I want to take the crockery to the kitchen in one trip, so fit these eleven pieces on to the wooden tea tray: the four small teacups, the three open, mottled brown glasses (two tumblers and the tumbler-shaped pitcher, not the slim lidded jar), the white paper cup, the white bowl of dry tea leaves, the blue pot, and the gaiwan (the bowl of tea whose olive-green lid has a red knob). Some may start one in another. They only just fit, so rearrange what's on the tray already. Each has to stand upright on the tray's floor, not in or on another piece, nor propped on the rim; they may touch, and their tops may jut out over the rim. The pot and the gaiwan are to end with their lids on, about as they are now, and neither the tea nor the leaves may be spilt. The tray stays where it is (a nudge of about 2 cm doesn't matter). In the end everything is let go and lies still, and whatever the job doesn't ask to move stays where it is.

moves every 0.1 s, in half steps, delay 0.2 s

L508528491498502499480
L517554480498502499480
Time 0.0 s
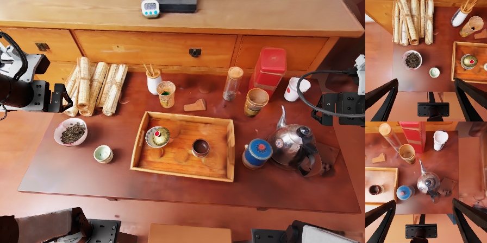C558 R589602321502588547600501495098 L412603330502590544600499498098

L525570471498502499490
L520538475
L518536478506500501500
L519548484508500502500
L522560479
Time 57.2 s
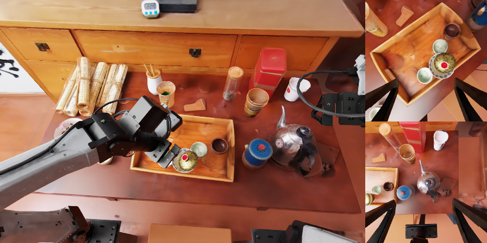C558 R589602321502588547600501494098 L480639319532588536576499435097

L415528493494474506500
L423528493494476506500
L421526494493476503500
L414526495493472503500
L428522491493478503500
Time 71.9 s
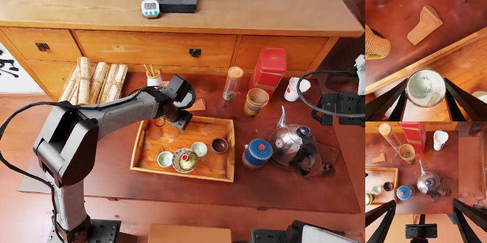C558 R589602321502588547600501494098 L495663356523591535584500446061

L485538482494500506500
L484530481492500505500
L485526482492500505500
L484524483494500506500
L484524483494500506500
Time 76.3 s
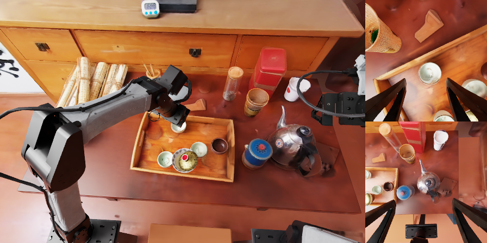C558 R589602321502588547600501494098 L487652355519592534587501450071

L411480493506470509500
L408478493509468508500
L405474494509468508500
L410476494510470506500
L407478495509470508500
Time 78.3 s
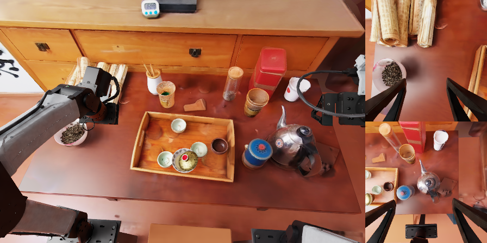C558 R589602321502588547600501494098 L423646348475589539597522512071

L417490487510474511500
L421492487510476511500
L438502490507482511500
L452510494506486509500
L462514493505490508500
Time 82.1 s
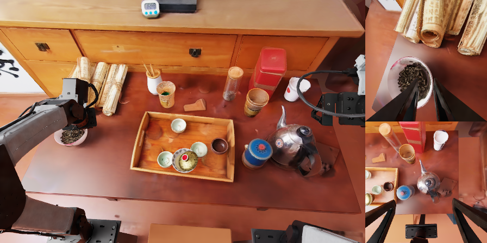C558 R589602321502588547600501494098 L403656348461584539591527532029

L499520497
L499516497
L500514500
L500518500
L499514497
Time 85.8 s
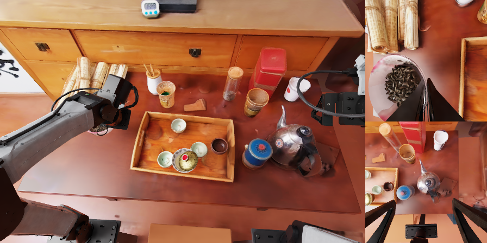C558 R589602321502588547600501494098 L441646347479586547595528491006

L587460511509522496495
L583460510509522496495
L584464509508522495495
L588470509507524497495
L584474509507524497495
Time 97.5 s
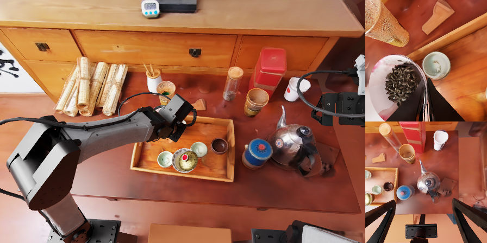C558 R589602321502588547600501494098 L486661348504584554584527453006

L488510500
L488510500
L488510500
L488510500
L488510500
L491508499
L493508500
L494506499
L496506500
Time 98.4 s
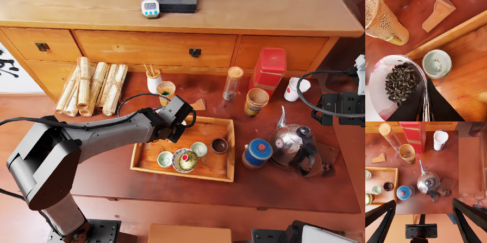C558 R589602321502588547600501494098 L486662348504584555584527453006

L496506500
L497506498
L497506498
L496506500
L496506500
L496506500
L497506498
L497506498
L497506498
L496506500
L496506500
L497506498499498502517
L497506498499498502517
L497506498497498501512
L499508497
L499508497
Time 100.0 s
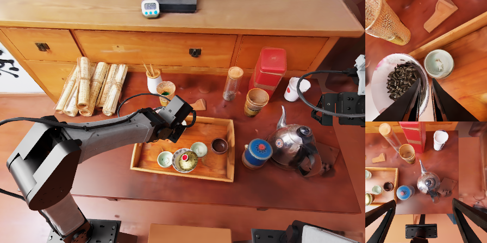C558 R589602321502588547600501494098 L485661348502583555584528454021

L500508496
L500508496
L500508496
L500508496
L500508496
L500508496
L500506496
L501504498
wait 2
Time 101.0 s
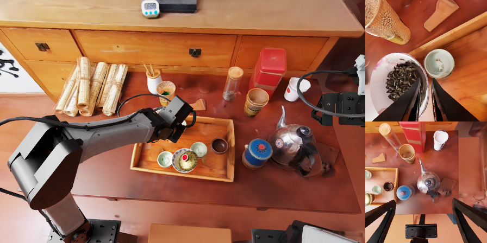C558 R589602321502588547600501494098 L485662348502584555584528454021

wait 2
R489514519503502499500 L507472504502502497500
R475528537505506499500 L513442510504500493500
R466542545504508498500 L521410520509500489500
R475536529500512500500 L527404528514500485500
R483534536504518498500 L520402521514500488500
R484538553509522496500 L507402511511500490500
R479546562508524495500 L503392511512500488500
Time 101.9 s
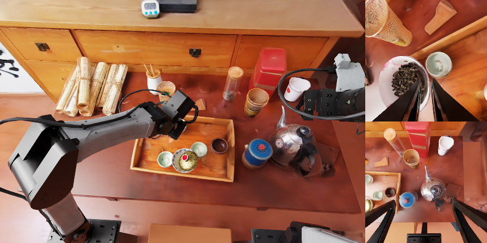C558 R583606330503585552600500494098 L486657349501585553584528454021

R481552566508528495500 L488394516514496485500
R484554568509530494500 L471406520514492485500
R487552564509530494500 L461420518511492486500
R488550563509530494500 L449432518509490485500
R488550565510532495500 L439442516509488485500
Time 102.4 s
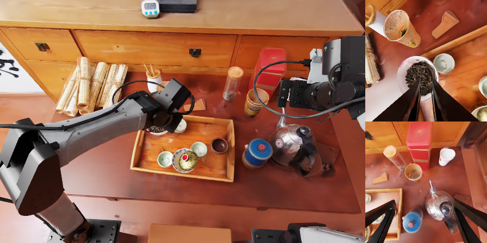C558 R577613346510579561599499484098 L481647350500584554586527458021

R489550561511530493500 L433452511508488486500
R489554561511530493500 L429470506506490487500
R490556559511530493500 L430478507505490484500
R489554557511528493500 L435480507506492487500
R490564550510526492500 L436478508507494485500
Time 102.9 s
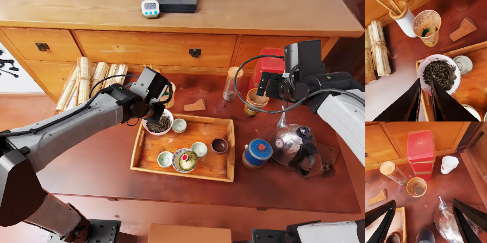C558 R571621361521571567595500470098 L466642354500583555593521469021

R491570549511524493500 L435478507507494485500
R495568539507522492500 L440480506506494487500
R501576526501518494500 L439480508507494485500
R504578524500514496500 L435480510508494484500
R506568513499510497500 L447480506506496487500
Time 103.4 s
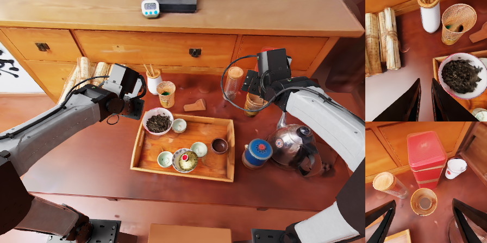C558 R568632372530565570592501460098 L451643357500583555597514480021

R505550503498506496500 L452478506507498488500
R507528497498506496500 L458478507510498487500
R507514497498506496500 L457478509509498489500
R507514497498506496500 L466476505508500491500
R505514496498506496500 L475474506510502492500
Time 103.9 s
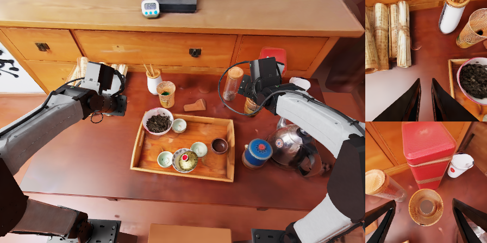C558 R568639375531564570591501458098 L437643359501583555599506489021

R505514496 L481474505510502492500
R505514496 L484474504509502494500
R504514498 L487476502509504494500
R504514498 L489476503509504496500
R502512497 L489476503509504496500
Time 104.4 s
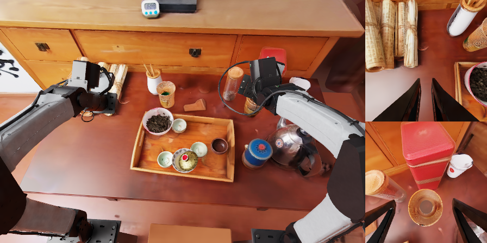C558 R569639375532564570590501457098 L431643360502583556600502493021

R502510497 L489476503509502496500
R499510497 L492476502509502496500
R499510497 L497476501508504498500
R499510497 L500478500510506499500
R499510497 L503478499510506499500
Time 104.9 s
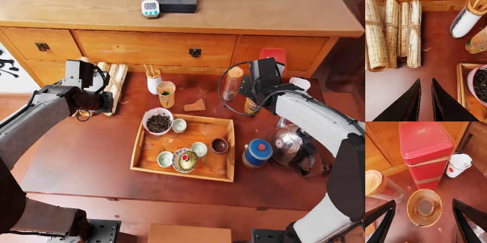C558 R569639375533564569590501457098 L429643361503583556600500495021

R499510497 L503478499509506501500
R499508497 L504476498507504500500
R499506497 L503476499509504501500
R501504498 L503476499509504501500
R501504498 L503476499507504500500
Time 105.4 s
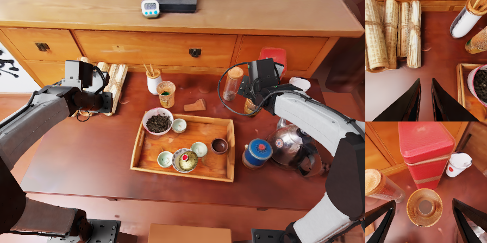C558 R569640375534564569590500456098 L429643361503583556600500494021

R501504498 L503476499507504500500
R501504498 L503476499509504501500
R501504498 L503476499509504501500
R501504498 L503476499507504500500
L503476499507504500500
L503476499509504501500
L503476499509504501500
L503476499507504500500
L503476499507504500500
L503476499509504501500
L503476499509504501500
L503476499509504501500
L503476499507504500500
L503476499509504501500
L503476499509504501500
L503476499507504500500
L503476499509504501500
R502510501 L503476499509504501500
R502522504 L503476499507504500500
R502528504 L503476499507504500500
R501526505 L503476499509504501500
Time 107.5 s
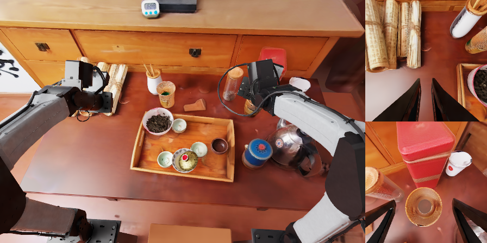C558 R569642374534565568590499456098 L429643361503583556600500494021

R502514504 L503476499509504501500
R501508505 L503476499507504500500
R501506505 L503476499507504500500
R501510505 L503476499509504501500
R501514505 L503476499509504501500
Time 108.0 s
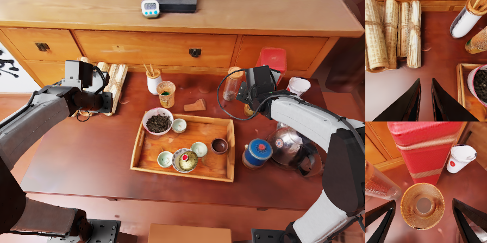C558 R569647374534565568590498456098 L429643361503583556600500494021

R500514507 L503476499507504500500
R500508507 L503476499507504500500
R500500507 L503476499509504501500
R500494507 L503476499509504501500
R500494507 L503476499507504500500
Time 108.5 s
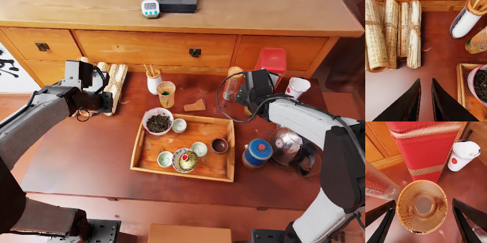C558 R569650374535566567590498456098 L429643361503583556600500494021

R500494507 L503476499507504500500
R500492507 L503476499509504501500
R500494507 L503476499509504501500
R500494507 L503476499509504501500
R500494507 L503476499509504501500
R500494507 L503476499507504500500
R500494507 L503476499507504500500
R501494505 L503476499509504501500
R502496504 L503476499509504501500
R503496502 L503476499509504501500
R501496503 L503476499509504501500
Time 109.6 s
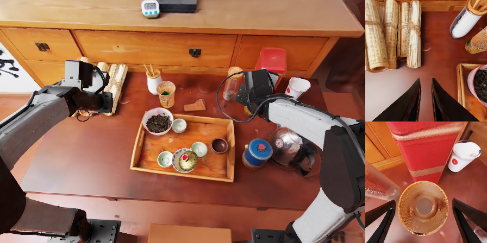C558 R569650374534565568590499456098 L429643361503583556600500494021

R501496503 L503476499507504500500
R501496503 L503478499507504500500
R503496502 L503486499504504500500
R503496502 L503490499
L503492499
L503492499
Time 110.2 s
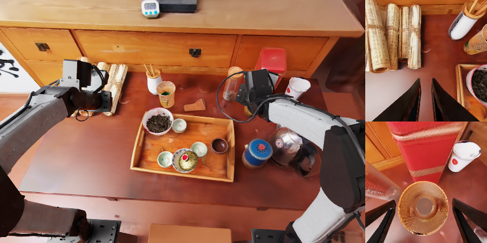C558 R569650374534565568590499456098 L429641361504581558600500493021

L503492499
L503492499
L503492499
L503492499
L501496498
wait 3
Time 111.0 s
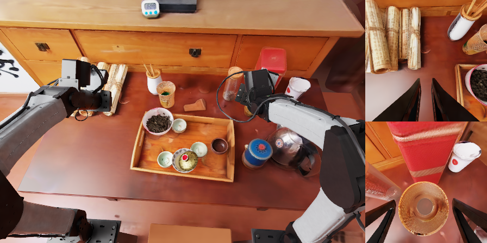C558 R569650375534565568590499456098 L429640361504581559600500492021

hold
R500496504
R502494508
R500494507
R500494507
R500494507
R500494507
R500494507
R500494507
R500494507
R500494507
R501496505
R503498502
hold
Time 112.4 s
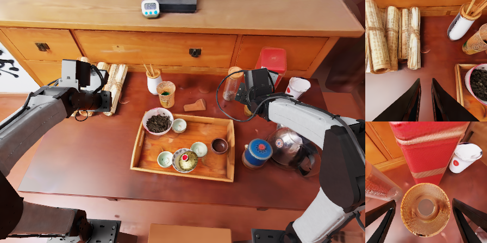C558 R568649375534564569590500456098 L429640361504581559600500492021

hold
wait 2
R502498501500500500495
R502500501500500500495
R500500500500500500490
R500500500500500500490
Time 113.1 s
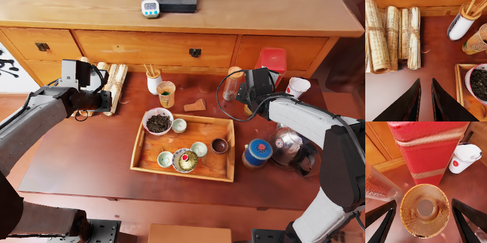C558 R569649376534564569590500456094 L429640361504581559600500492021

R500500500500500500490
R500500500500500500490
R500500500500500500490
R497500501502500501490
R496500500502498501490
